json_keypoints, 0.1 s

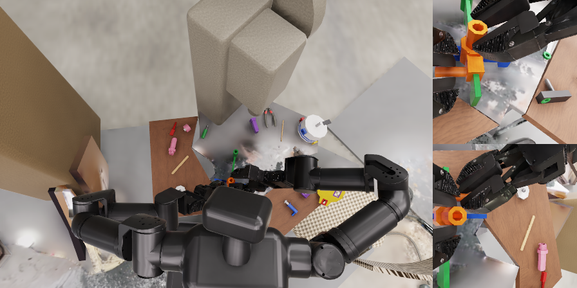R 278 -5 82, 9 70 -71, 99 -12 1, 24. L 247 38 44, 37 -54 -75, -86 10 -50, 14. Camera 20 58 1302, 32 1 -95, 6 -100 1
{"right": {"points": [267.6, -89.5, 166.3, 256.3, -2.6, 81.5, 299.9, -7.7, 81.8]}, "left": {"points": [201.9, 103.5, 134.7, 232.3, 40.1, 36.1, 261.2, 36.8, 52.8]}}

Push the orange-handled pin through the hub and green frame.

{"right": {"points": [268.8, -89.3, 166.0, 249.6, -1.4, 81.2, 309.0, -8.4, 81.6]}, "left": {"points": [202.2, 103.5, 134.4, 238.2, 39.3, 39.1, 255.5, 37.4, 49.0]}}
